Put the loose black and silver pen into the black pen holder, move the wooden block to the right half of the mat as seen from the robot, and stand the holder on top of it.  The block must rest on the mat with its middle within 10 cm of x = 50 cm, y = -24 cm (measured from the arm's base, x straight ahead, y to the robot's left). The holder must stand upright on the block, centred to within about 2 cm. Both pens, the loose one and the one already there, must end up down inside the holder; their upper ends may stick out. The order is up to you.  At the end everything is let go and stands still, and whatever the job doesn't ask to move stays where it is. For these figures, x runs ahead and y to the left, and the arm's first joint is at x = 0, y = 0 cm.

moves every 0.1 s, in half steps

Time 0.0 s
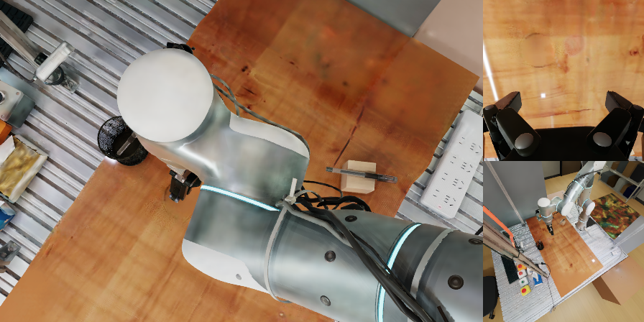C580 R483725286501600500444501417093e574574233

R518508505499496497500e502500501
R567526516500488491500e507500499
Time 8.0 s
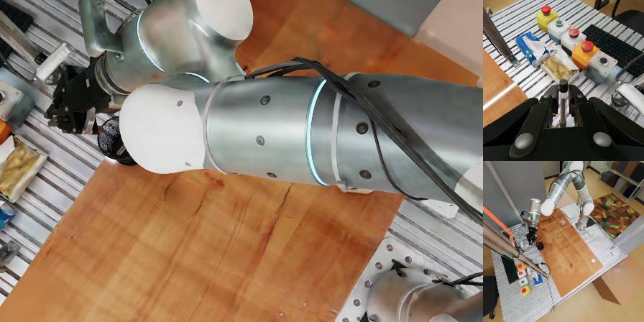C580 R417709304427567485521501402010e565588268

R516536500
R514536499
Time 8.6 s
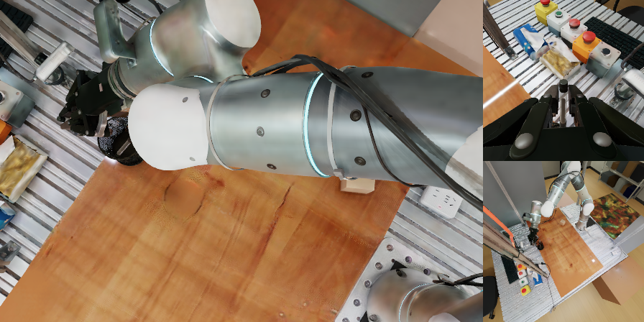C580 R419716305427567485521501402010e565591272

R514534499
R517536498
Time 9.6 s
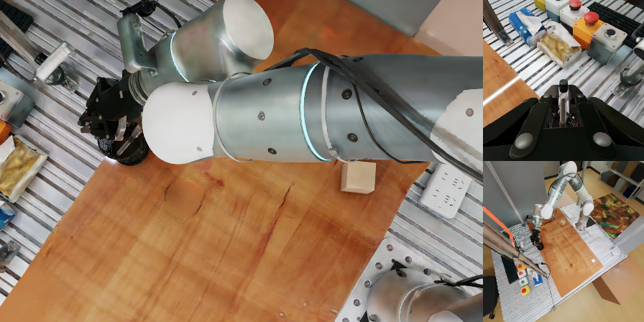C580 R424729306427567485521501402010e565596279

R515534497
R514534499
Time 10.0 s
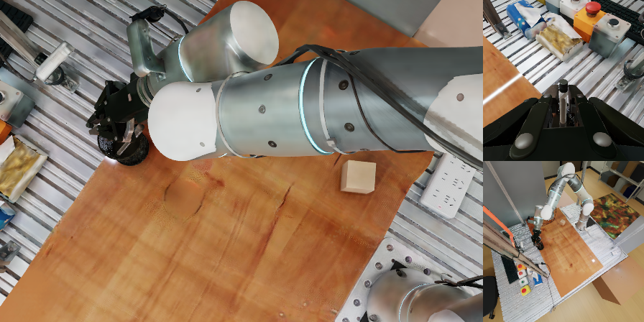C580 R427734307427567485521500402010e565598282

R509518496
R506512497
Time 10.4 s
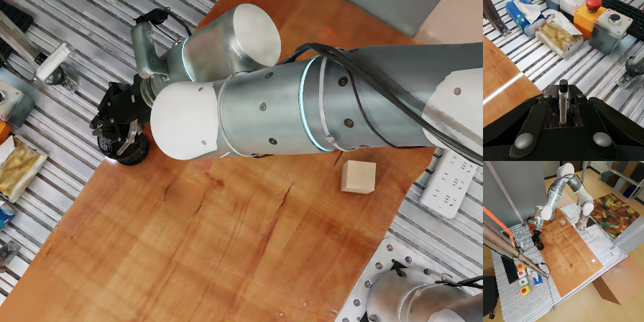C580 R427736307427567485521500402015e565599283

R506492497501500498521
R513480498501500498511
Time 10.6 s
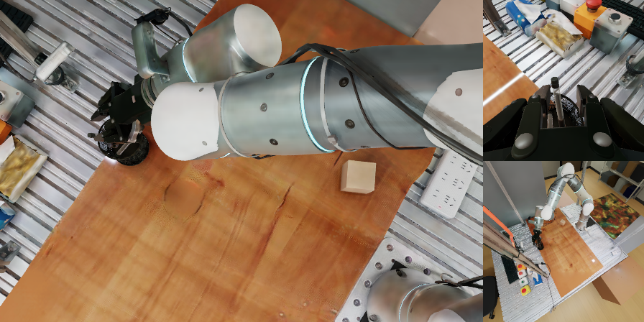C580 R428735306427567485520500402031e565599283

R515472501
R516470504
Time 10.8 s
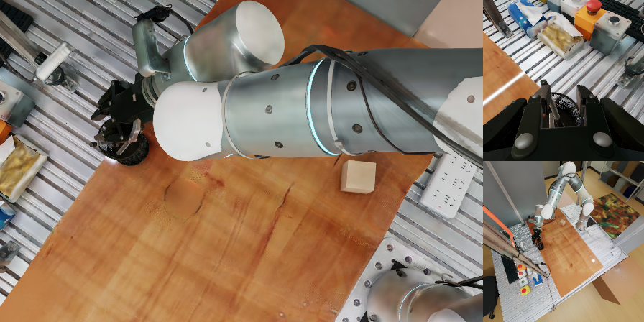C580 R429733306427567485520500402031e567597281

R516472504506484497540
R517470502511470492540
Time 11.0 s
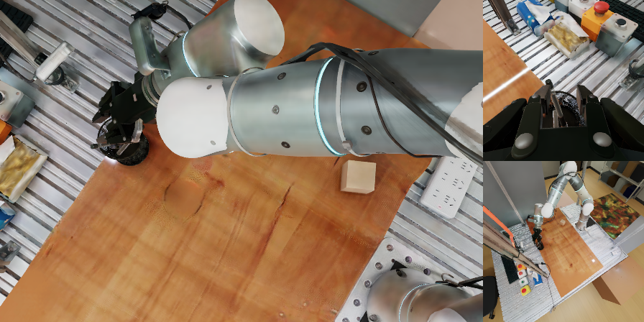C580 R431731304430569480529501404038e568595279

R509476516510482494540
R509474525510482494540
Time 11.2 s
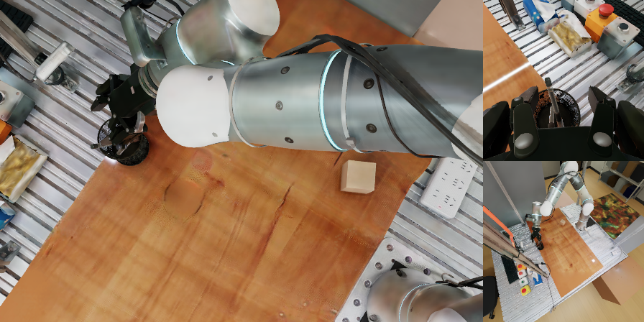C580 R432729305433571477535503406066e569594278

R512476511511470492533
R505476516509480496522
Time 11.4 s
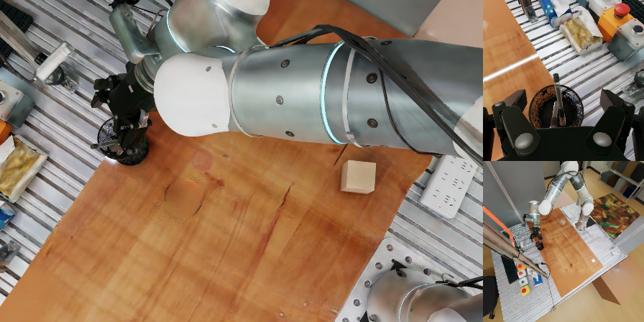C580 R433727305438573472545504411088e569593277

R497482521504496500509
R501496510
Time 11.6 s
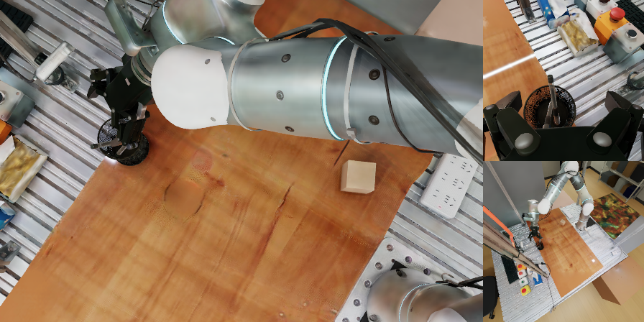C580 R432725306438573473545505411093e569593277

R503502504
R503500504
R503500504
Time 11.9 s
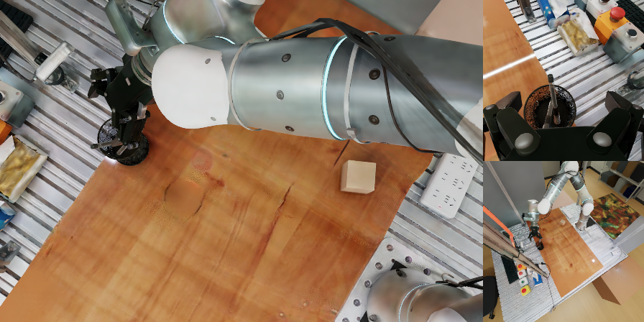C580 R432725306438574473545505411093e569593277

hold
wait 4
R511502501503498499500e504496497
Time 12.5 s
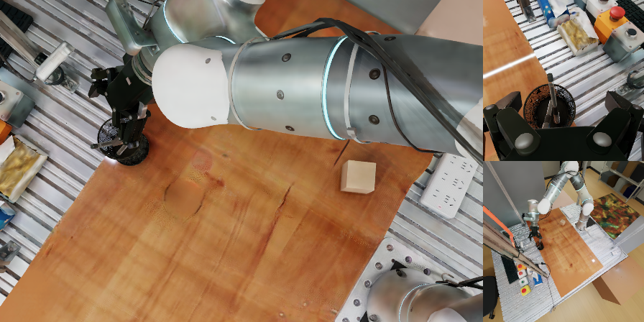C580 R433725307438574473546506411093e570593276

R542510507508492498500e516490491
R586522513517482493500e534482484
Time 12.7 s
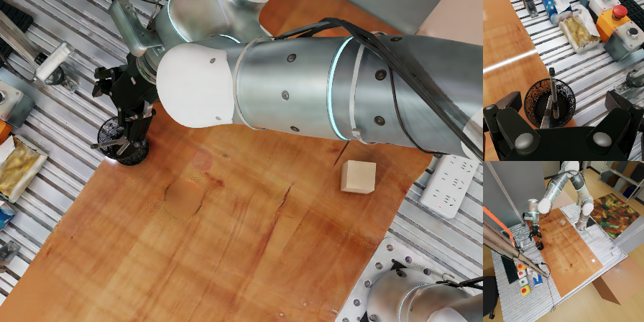C580 R437726308440575473550509414093e571592275

R635536516522476489500e552476476
R675544513523470487500e565468465
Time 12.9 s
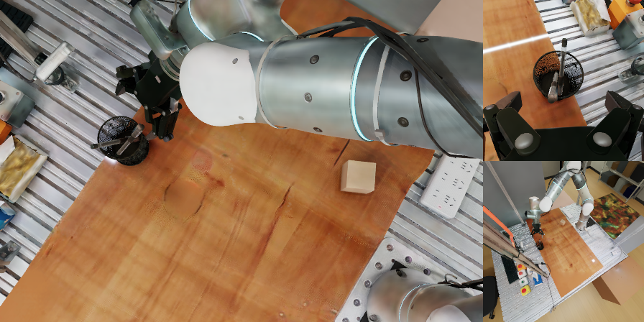C580 R451730310445580474559515421093e576589273

R708552504523464483500e570464451
R735556496524460481500e571462441
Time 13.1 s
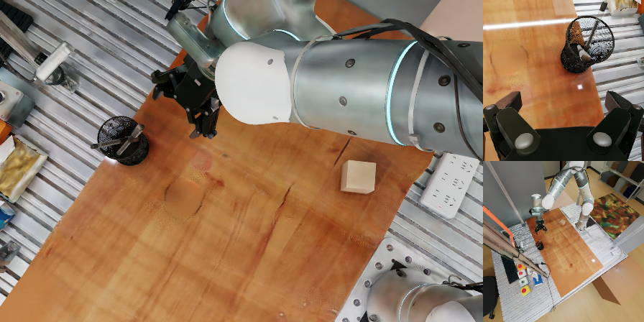C580 R471735311454585474572519433093e583586269

R751556482520458479500e571462429
R764556462515458476500e565464422
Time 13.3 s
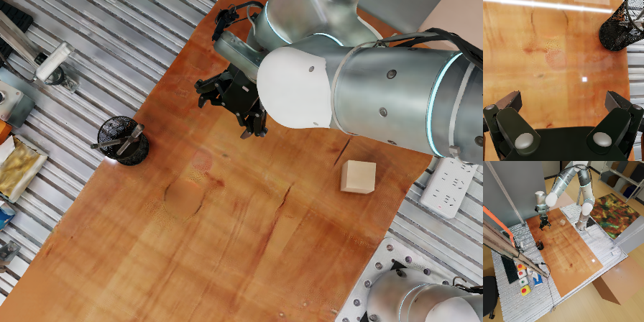C580 R495740310464590474583518448093e589583262

R762552445511456476500e557466417
R751546427505458478500e544470415
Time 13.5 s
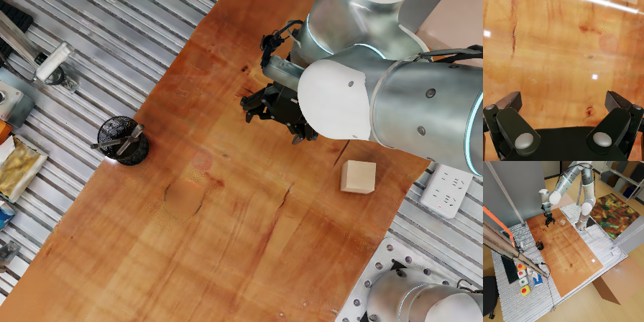C580 R520745305475593473592514464093e594580255

R731538419500464479500e532474420
R703530415497468480500e522480426
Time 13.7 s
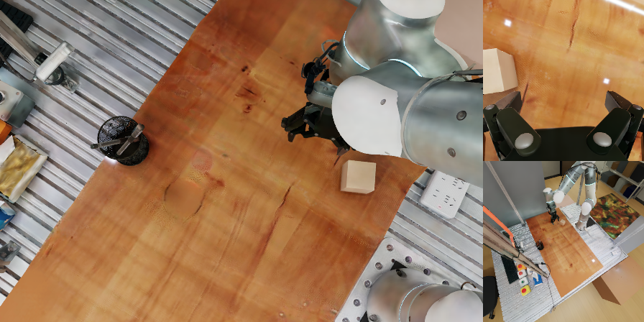C580 R541748298486594470597508477093e597577247

R668522418495474484500e514484437
R622514430494482490500e508488452
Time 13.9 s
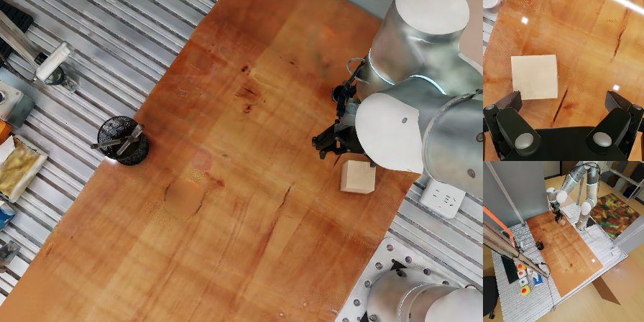C580 R556750291493594468599503486093e599576242

R574508452495490493500e503494470
R532504479e500498488
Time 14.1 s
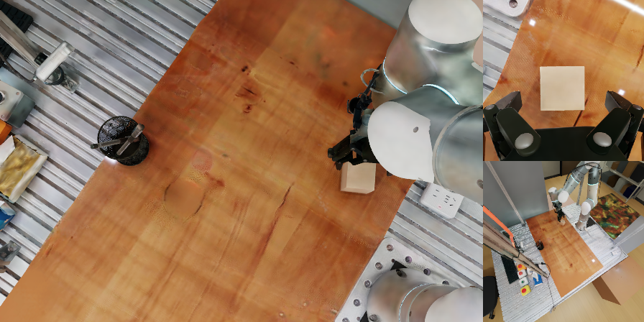C580 R562750287496594467599501488093e599575239

R507502492
R500502496
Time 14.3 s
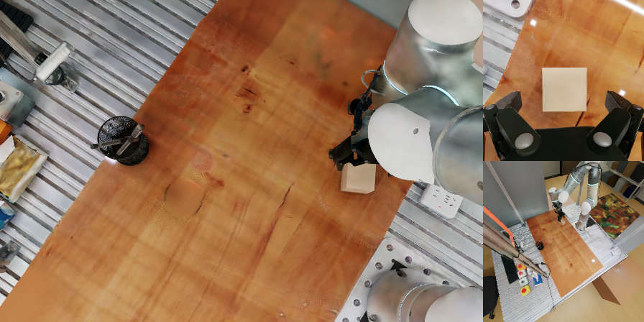C580 R563750287496594466599500489093e599575239

R500502496
R500502496
hold
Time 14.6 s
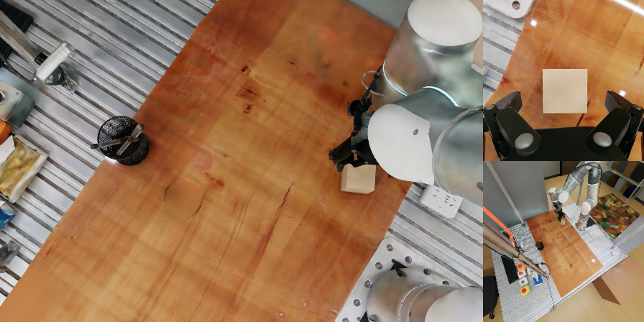C580 R563751286496594466599500489093e599575239

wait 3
R500510500
R500520500
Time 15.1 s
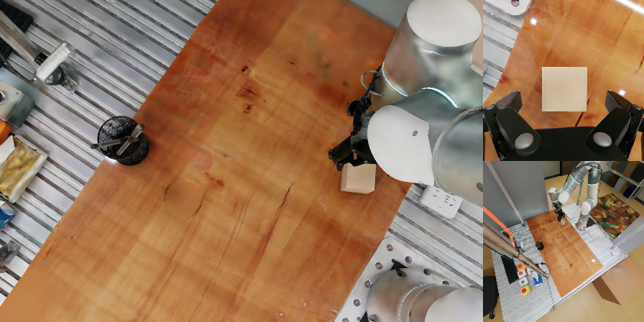C580 R563751287496594467599500489093e599575240

R498526495
R500526491
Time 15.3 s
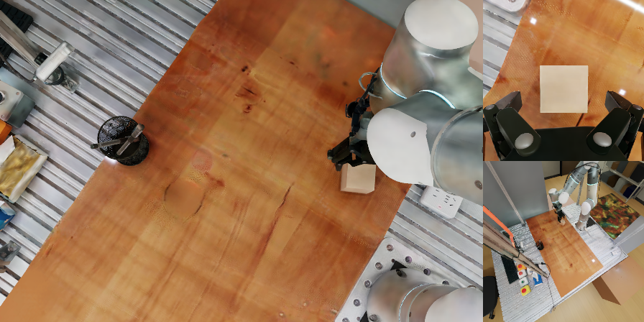C580 R562754287496594467599500489093e599576243

R500524491
R499516493
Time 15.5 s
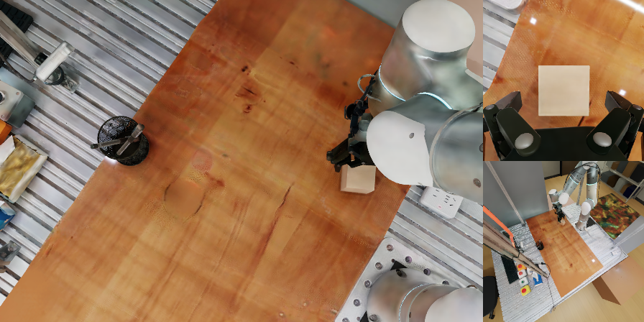C580 R562755287496594467599500489093e599577245

R499514493
R499516497
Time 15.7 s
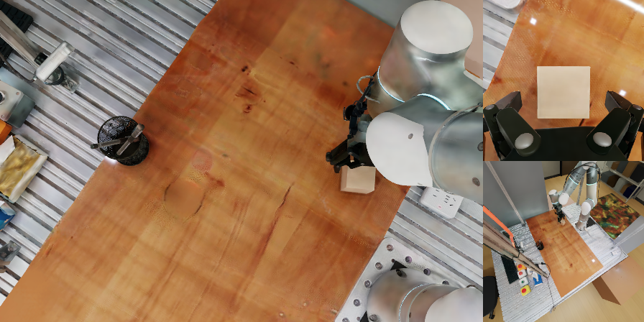C580 R562757287496594467599500489093e600577246

R502512496
R501508494497500501460
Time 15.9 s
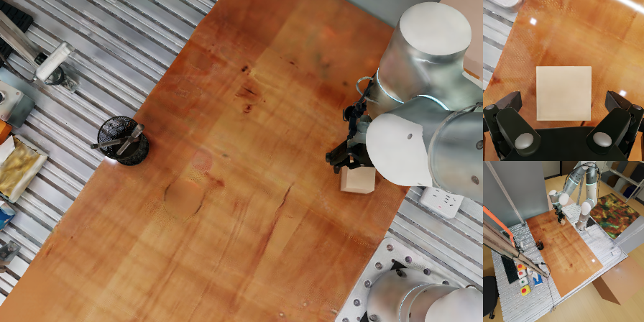C580 R562758287496594467599500489093e600578247

R500506496499500502460
R501504498500500500460
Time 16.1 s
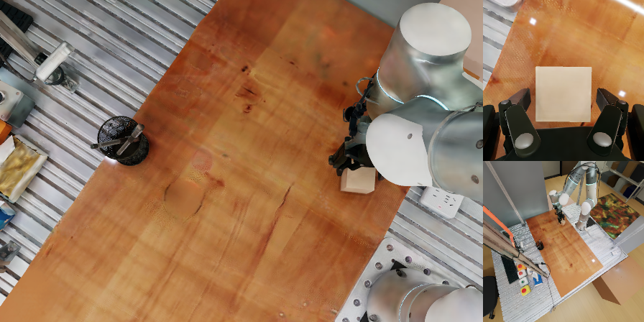C580 R562758287496594467599501490068e600578248

R501502498500502500460
R501502498498502499460
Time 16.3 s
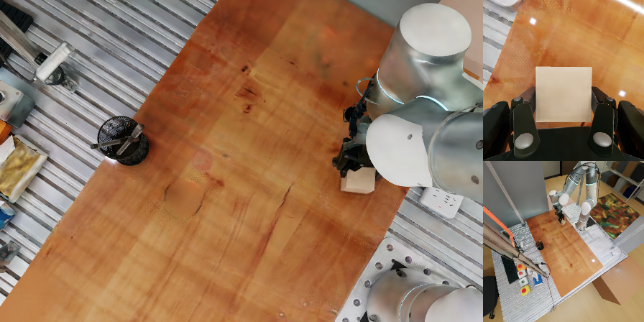C580 R562758287496594467599501490060e600578248

R501502498498502499460
R501490498500500500460
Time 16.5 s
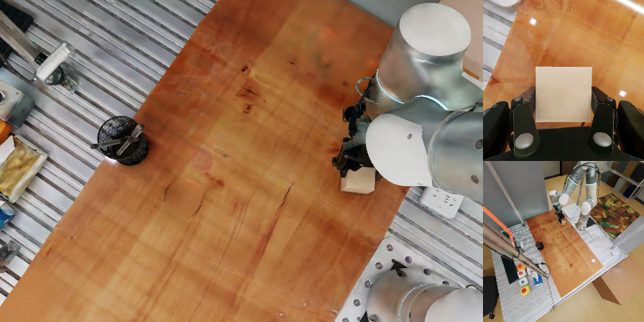C580 R562758286496594466599500489060e600578247

R501478498
R499470502
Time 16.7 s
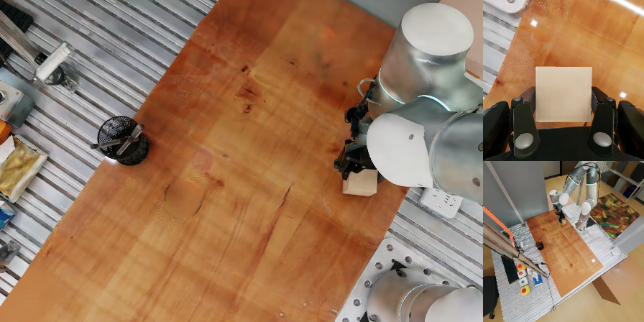C580 R563756285496594466599500490060e599577245

R496466507
R496476511
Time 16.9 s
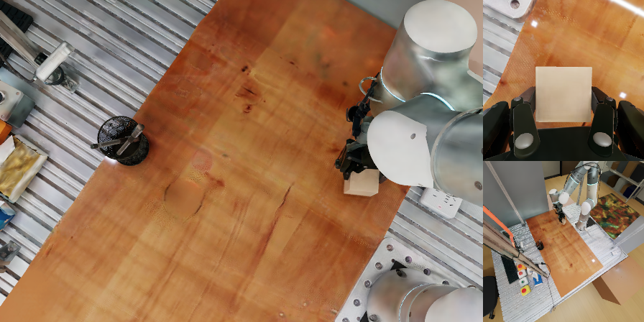C580 R563753285496594466599500490060e599576242

R496488511
R497496505
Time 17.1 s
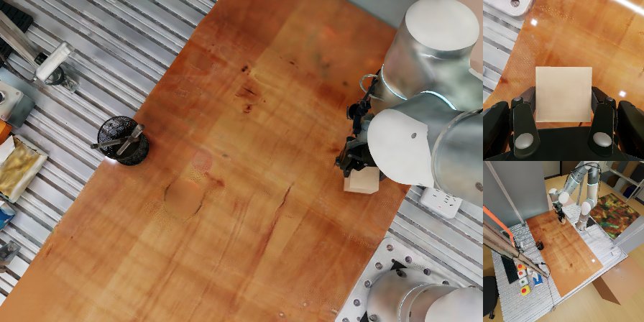C580 R563753286496594466599500490060e599576241

R496498503
R496498503
hold
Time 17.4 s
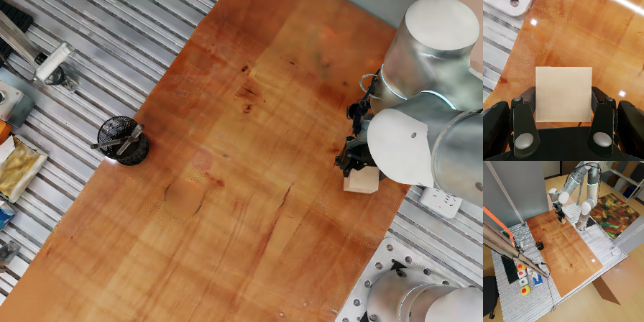C580 R563753286496594466599500490060e599576241

hold
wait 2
R491500509500504500490e501502507
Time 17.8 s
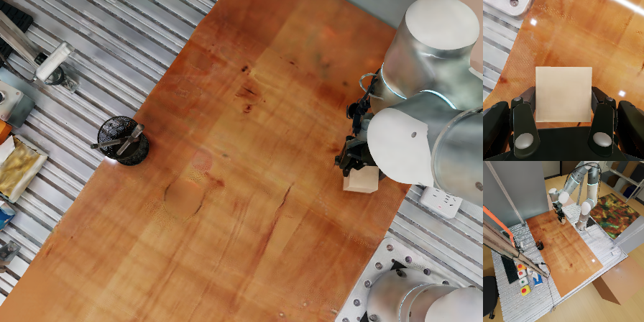C580 R562752287496594467599500489060e599576241

R469498531500514500490e497506523
R440496565501526503490e491512545
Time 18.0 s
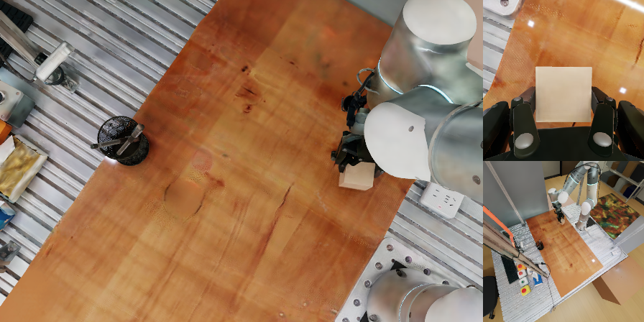C580 R559752290494594467598500482060e599576244

R412494598503538504490e483518564
R393496622503546504490e473524579
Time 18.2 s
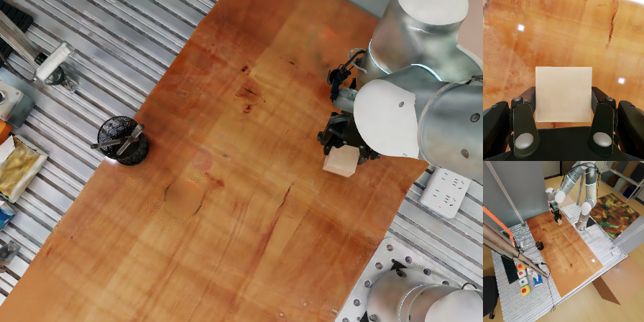C580 R550751299488594469594501466060e597578250

R379498634503548504490e462528586
R374500639502550501490e449534589
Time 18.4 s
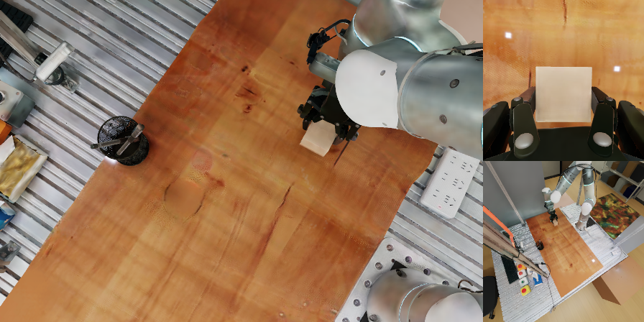C580 R538751311482594472586501449060e593581257

R376504635500548500490e439536583
R383506623500544500490e435536574
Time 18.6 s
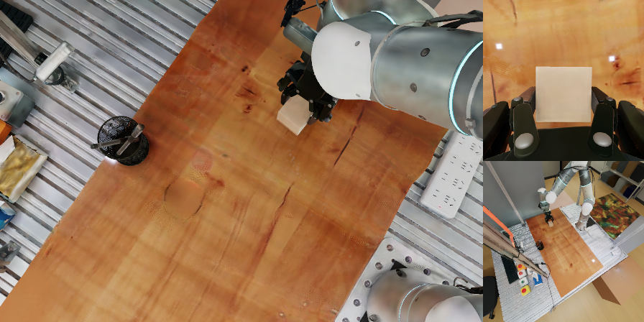C580 R526751323477594475576501435060e588584265

R399508607500538500490e438534560
R421508582500528500490e447528544
